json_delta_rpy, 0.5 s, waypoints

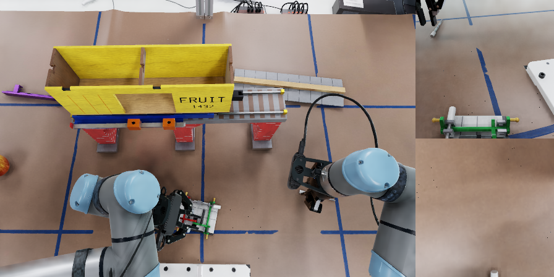R 312 -301 47, 4 2 -100, 96 -28 3, 25. L 228 13 43, -16 -69 -71, -97 22 0, 26. Camera 188 -17 806, 35 -1 -94, -1 -100 1

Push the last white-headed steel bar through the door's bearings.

{"right": {"position": {"x": 1.2, "y": 4.5, "z": -32.3}, "rotation": {"roll": -0.1, "pitch": 0.0, "yaw": 0.2}}, "left": {"position": {"x": 0.0, "y": 0.1, "z": 0.1}, "grip": 0.01}}
